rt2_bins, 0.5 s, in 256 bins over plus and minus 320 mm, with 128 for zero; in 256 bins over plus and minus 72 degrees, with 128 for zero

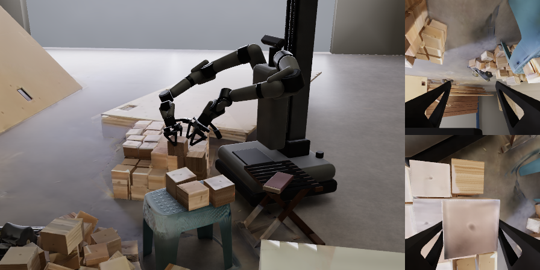R 452 -130 290, -22 31 -92, 50 85 16, 88. L 469 154 407, 59 -7 -80, 12 99 0, 89. Camera 972 1779 1050, -31 -89 -34, -95 33 0

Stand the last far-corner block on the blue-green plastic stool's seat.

0 128 129 137 128 128 128 0 127 117 127 131 126 122 1
